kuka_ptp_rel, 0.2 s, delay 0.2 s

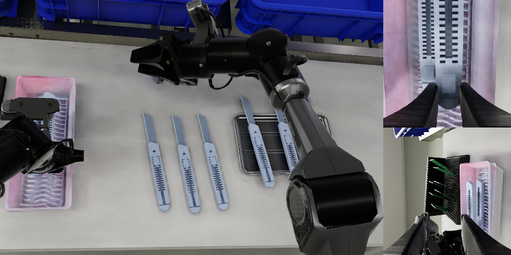R joints 4 109 -90 69 64 -16, 440 -71 246, 27 86 -44, 4 -46 -89, 31. L joints -38 101 -65 17 43 -49, 332 101 77, 29 0 -96, -2 -100 -1, 21. Camera 5 0 875, 43 -20 -88, -10 -98 18

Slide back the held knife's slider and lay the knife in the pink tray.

R: GRIP(31.1)
L: PTP_REL {A1 0.06, A2 0.35, A3 0.38, A4 0.34, A5 -0.70, A6 -0.38}
L: GRIP(0.0)
